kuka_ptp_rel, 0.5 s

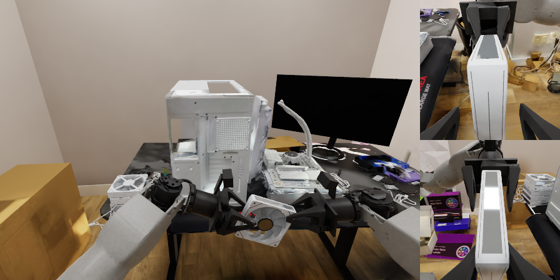R joints -28 -47 23 100 -47 -19 68, 558 -141 201, 0 99 -12, 100 0 -1, 25. L joints 38 31 -34 -103 28 36 61, 560 -35 196, -1 -94 -34, -100 1 -1, 60. Torso joints -486. Base. Camera 146 59 572, 93 0 -38, -1 -100 0

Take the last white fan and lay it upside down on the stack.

R: PTP_REL {A1 -0.05, A2 0.03, A3 0.00, A4 0.00, A5 -0.14, A6 0.10, A7 0.03}
R: GRIP(0.0)
L: PTP_REL {A1 0.03, A2 0.00, A3 0.00, A4 0.03, A5 0.10, A6 0.06, A7 -0.03}
L: GRIP(25.2)
